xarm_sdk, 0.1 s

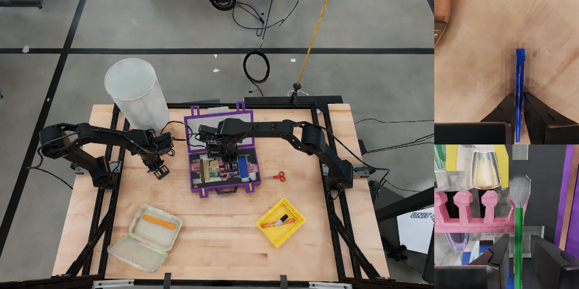R 101 -30 50, 1 -1 -100, 99 12 0, 16. L 71 278 13, 0 -1 -100, -77 -64 0, 5. Camera -299 4 1055, 41 1 -91, 1 -100 -1
right.set_servo_cartesian([100.6, -29.8, 49.9, 179.7, 0.3, 96.7])
right.set_gripper_position(167)
left.set_servo_cartesian([71.4, 278.4, 12.6, 179.9, -0.3, -50.1])
left.set_gripper_position(55)

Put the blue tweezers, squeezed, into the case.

right.set_servo_cartesian([99.6, -29.6, 56.3, 179.8, 0.1, 96.8])
right.set_gripper_position(170)
left.set_servo_cartesian([71.7, 278.0, 18.7, 179.9, -0.3, -50.1])
left.set_gripper_position(0)
